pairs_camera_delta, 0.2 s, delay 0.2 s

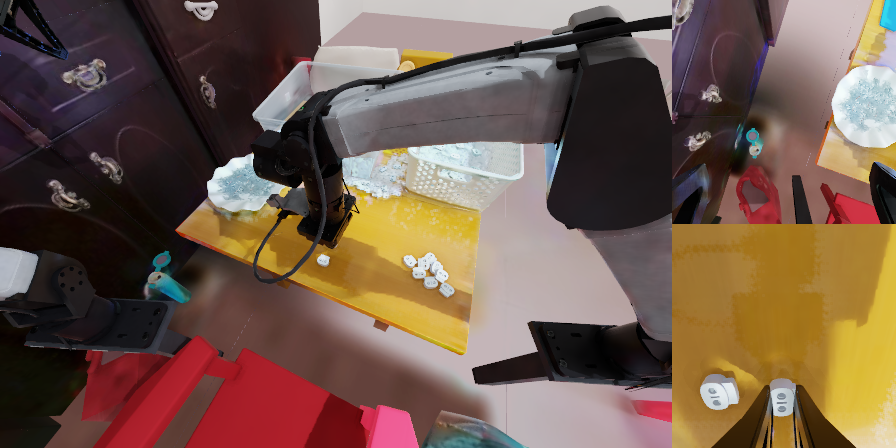R -9 32 477, 5 59 81, 43 -75 51, 16. L -426 -238 325, 4 16 99, 100 4 -5, 98. Camera 425, -2 -59 -81

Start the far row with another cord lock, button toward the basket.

R: position x=-2 y=+3 z=+4 rotation rx=-0.5 ry=-1.3 rz=-0.9 grip=-2 | L: position x=+0 y=+0 z=+0
